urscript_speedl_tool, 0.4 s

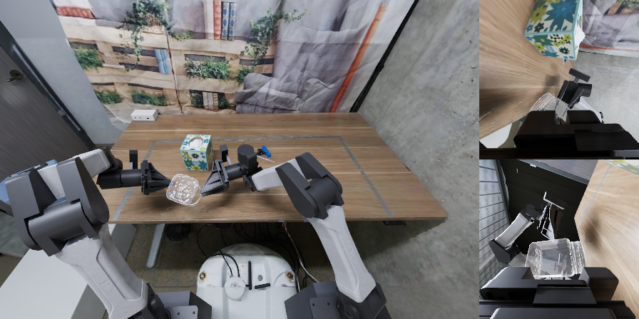R -127 515 338, -94 1 -34, -8 96 25, 32. L -237 487 354, 85 38 38, 31 -92 23, 0. Camera 627, -1 72 69, 100 1 0

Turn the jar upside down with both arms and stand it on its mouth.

speedl(in_tool([0.000, 0.012, 0.000, 0.00, 0.01, 0.60]), a=5) # right
rq_move(150) # right
speedl(in_tool([0.010, -0.008, -0.001, 0.01, 0.04, -0.55]), a=5) # left
rq_move(255) # left
